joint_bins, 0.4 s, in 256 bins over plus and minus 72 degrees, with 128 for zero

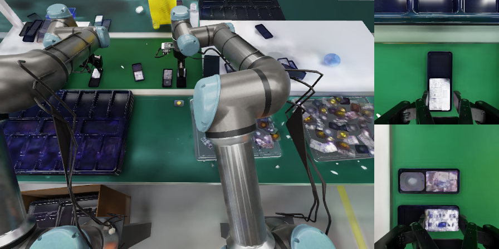R joints 104 -33 51 -108 -90 104, 771 24 17, 0 0 -100, 100 0 0, 65. L joints 94 -40 64 -114 -90 4, 773 485 21, 0 0 -100, 0 100 0, 50. Camera 75 2 741, 46 -1 -89, 0 -100 1

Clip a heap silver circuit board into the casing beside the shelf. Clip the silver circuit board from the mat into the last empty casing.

128 128 128 128 128 128 71 128 128 128 128 128 128 146
